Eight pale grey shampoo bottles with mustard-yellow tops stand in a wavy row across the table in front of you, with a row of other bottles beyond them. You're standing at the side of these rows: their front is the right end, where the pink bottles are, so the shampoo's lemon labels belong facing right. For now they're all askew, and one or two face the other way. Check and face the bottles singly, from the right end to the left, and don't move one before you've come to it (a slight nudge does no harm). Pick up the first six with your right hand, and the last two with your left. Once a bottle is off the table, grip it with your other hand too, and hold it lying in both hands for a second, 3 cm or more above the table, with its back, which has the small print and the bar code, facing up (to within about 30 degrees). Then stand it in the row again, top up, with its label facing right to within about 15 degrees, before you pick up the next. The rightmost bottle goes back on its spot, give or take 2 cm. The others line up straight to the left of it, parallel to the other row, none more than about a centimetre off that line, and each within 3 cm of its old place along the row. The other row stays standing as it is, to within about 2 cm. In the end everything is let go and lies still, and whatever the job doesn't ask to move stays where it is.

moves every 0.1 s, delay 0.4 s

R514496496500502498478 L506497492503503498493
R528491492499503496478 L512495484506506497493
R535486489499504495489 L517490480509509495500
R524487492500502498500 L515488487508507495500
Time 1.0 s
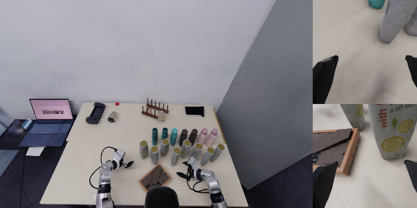C546 R539734337423548542557524579083e581714273 L459736354559552562575494434083e441714280

R524486492500503497500 L516487486509507495500
R530485492500504496500 L518488482509508495500
R537484490499506494500 L520488478510510494500
R526487493500505497500 L515488485508508495500
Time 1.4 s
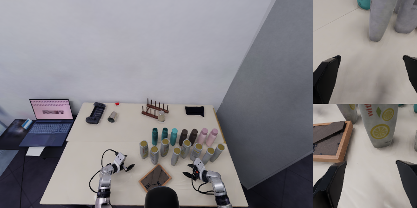C546 R550732334428553544562522575061e585710269 L463735348565546560569496428077e440716275

R528486495499506496500 L515489485508508495500
R532484496499507495500 L518489481509509495500
R539483495498509494500 L521489477510510494500
R529487496499507496500 L515489483508508495500
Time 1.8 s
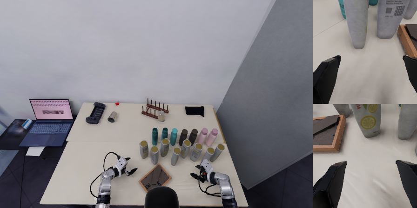C546 R560728331434558548568518572061e588705265 L469733342573537557562500421077e441719269

R530486499500509495500 L515489483507508495500
R535484501500510494500 L517490480508509494500
R541482502500512493500 L520490476509510494500
R531487501500509496500 L515491482507507495500
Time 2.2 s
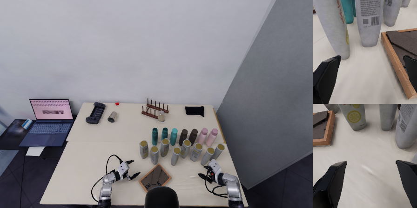C546 R571723329442563552574515566061e590700263 L475730335581527552553505415077e442721265

R531488504502509497500 L515491482507508495500
R535486508503510497500 L517491479508509494500
R541483511505512496500 L520490474509511494500
R529488507504508497500 L515493481506507495500
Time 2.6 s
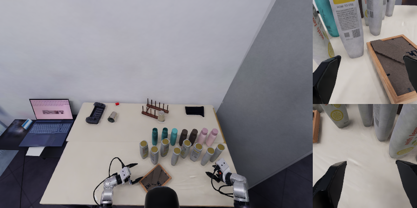C546 R582718330452566557581510557061e592696263 L481727329587519546544511411077e444723261

R527491511507507499500 L516492480507508495500
R528489517511507501500 L518492477508509494500
R530490518512508501500 L519492475508510494500
R524496517509506502500 L512495484505507496500
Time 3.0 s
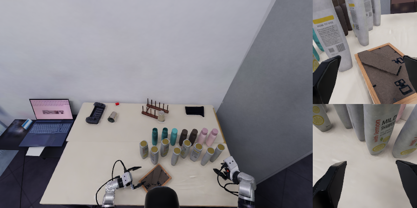C546 R593714333461565565588505548061e592694264 L486724322592510538536518408077e446725258

R516499517507503503500 L506498492501504497500
R512501515505502503500 L503500496
R510503511503501502500 L502500497
R508502509502501501500 L502500498
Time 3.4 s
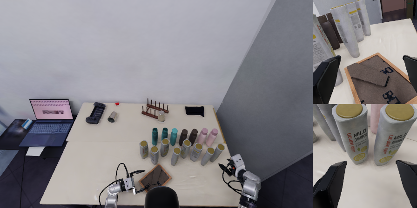C546 R601711340464554576591501542061e592694268 L491721316595503530529525408077e448726256

R507502507502500501500 L502500498
R506502506502500501500 L502500498
R505502506502500501500
R505501506502500501500
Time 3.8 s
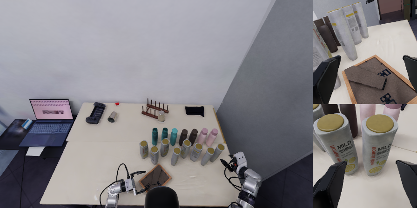C546 R604710345464548580592501540061e591695274 L492721316596502529528525407077e448726255

R504501505
R504501502 Le496497499
R502502500 Le496497499
hold
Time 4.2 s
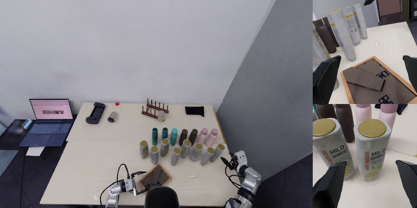C546 R606710348463544582591502540061e590694277 L492721315596501529527524407077e448726255

hold
hold
hold
hold
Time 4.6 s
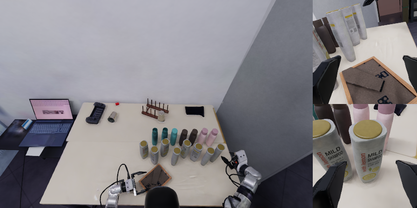C546 R607711349463544582592502540061e589694279 L493721315596501528527523407077e447726255

hold
R495500510
R489501521
R487505527
R488511526
R492512520
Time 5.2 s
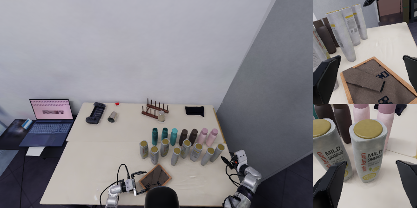C546 R606711349463544582591502541061e589693280 L492721315596501529528524407077e447726255

R494512516
R497510510
R498508506
R499505503499501500460
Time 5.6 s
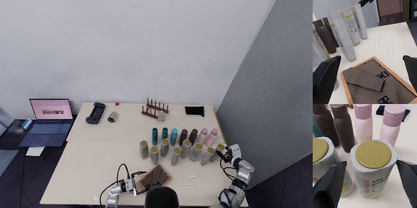C546 R600711360462543582591502541061e586693287 L492721315596501529528524407077e447726255

R498503502500500500460
R498501502500500500468
R498501501500500500472
R498501501500500500473
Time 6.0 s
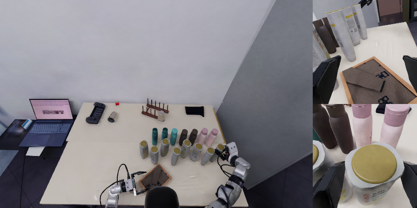C546 R600714362463544582591502540046e584692291 L492721315596501529528524407077e447726255

R498501502500500500473
R498488502 L500500500511500503500
R499476501 L500500500521500506500
R500466490502501501490 L500502500526500509500
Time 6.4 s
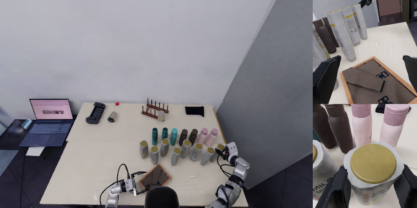C546 R600714362463544582592502540042e584692291 L492721315596501529528524407077e447726255

R502459481505502502490 L499502501526499509500
R499461480507502503490 L499501500521499508500
R491458480507501507490 L500501500512500505500e498499502
R488460474505502510490 L500501500505500503500e495497502
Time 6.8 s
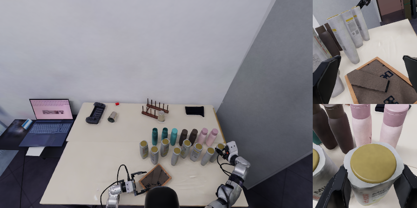C546 R600710361464546581592504538042e585691288 L492721315596500529526541413077e449727255

R490465477503501509490
R482468478503499514490
R479473475501498518490
R471484473500496522490
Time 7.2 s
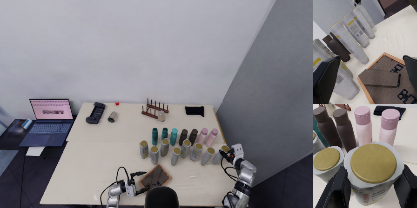C546 R601703352466544583594511533042e589692280 L492721315596501529523558422077e450727256

R467489478501495522490
R463496483502494523490
R462500487502495522490
R474499491502496514490
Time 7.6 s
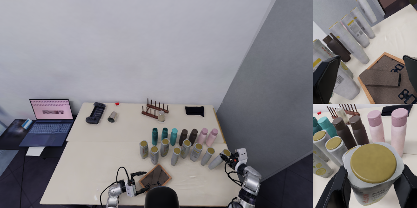C546 R595698343457539582590530532042e590695273 L492721315596501529523558422077e449727256

R474500493502497513490
R472503495502497515490
R473503494501496514490e490519499
R474503494500497513490e489517499
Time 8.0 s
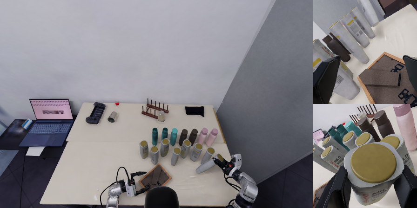C546 R582701338444526579576554536042e588704272 L492721315596501529523558422077e449727256

R469505495500496516490
R472501496502495514490
R473502495501496514490
R470505496500497517490
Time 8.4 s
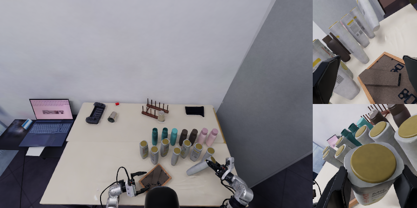C546 R574705337441520578567566534042e583712273 L492721315596501529523558422077e449727256

R473502495501495515490
R474502495501496515490
R470507496500496517490e481516486
R474503495501496515490e488511484
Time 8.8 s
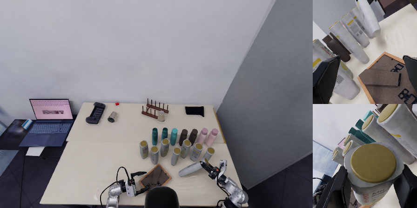C546 R563709336435509575550580533042e577719273 L492721315596501529523558422077e449727256

R476501497501497515490
R471501498501497518490
R475500497501496515490
R479500496501497513490e491505487
